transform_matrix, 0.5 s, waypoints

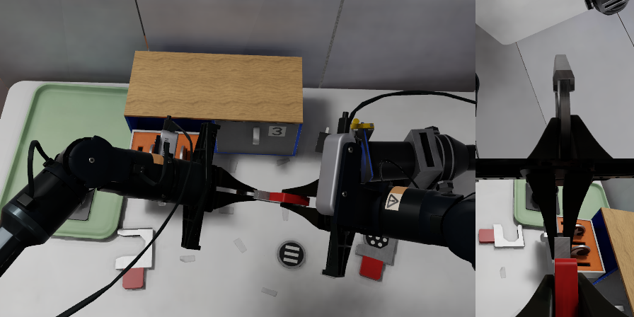R 209 -68 388, 31 78 -55, 93 -12 34, 11. L 233 -10 346, 8 -85 -52, 93 -13 35, 5. Camera -17 -7 956, 44 1 -90, 3 -100 0
right matrix: -0.197 0.932 0.305 0.209 0.616 -0.125 0.778 -0.068 0.763 0.341 -0.549 0.388; gripper: 0.011
left matrix: 0.367 0.927 0.078 0.233 0.507 -0.129 -0.852 -0.010 -0.780 0.352 -0.517 0.346; gripper: 0.005

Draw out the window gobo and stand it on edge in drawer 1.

right matrix: -0.192 0.931 0.311 0.211 0.631 -0.126 0.765 -0.070 0.752 0.343 -0.563 0.385; gripper: 0.000
left matrix: 0.361 0.929 0.082 0.234 0.519 -0.127 -0.845 0.052 -0.775 0.347 -0.528 0.365; gripper: 0.000
